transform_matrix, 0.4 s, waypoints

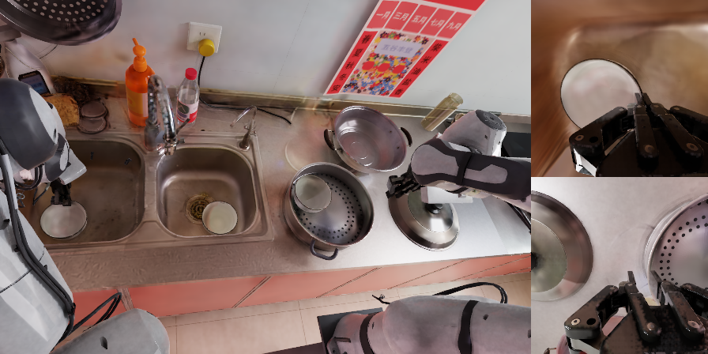R 360 -452 320, 0 0 -100, -1 100 0, 26. L 477 450 58, -18 -1 -98, 98 0 -18, 5. Camera 2 203 1051, 47 -31 -83, -15 -95 27
right matrix: -1.000 -0.009 0.001 0.360 -0.009 1.000 -0.004 -0.452 -0.001 -0.004 -1.000 0.320; gripper: 0.026
left matrix: -0.004 0.983 -0.185 0.477 1.000 0.003 -0.008 0.450 -0.007 -0.185 -0.983 0.058; gripper: 0.005

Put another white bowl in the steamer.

right matrix: -1.000 -0.008 0.000 0.360 -0.008 1.000 -0.002 -0.452 0.000 -0.002 -1.000 0.320
left matrix: -0.012 0.983 -0.182 0.461 1.000 0.010 -0.012 0.428 -0.010 -0.182 -0.983 0.198; gripper: 0.000
